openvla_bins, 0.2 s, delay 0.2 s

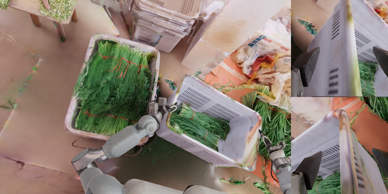R 782 246 1274, -7 -64 76, 58 59 56, 77. L 162 31 1184, 51 -38 77, 85 10 -52, 77. Camera 1411, 23 -36 -91

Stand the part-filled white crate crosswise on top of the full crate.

125 126 133 128 128 128 194 131 129 133 128 128 128 195
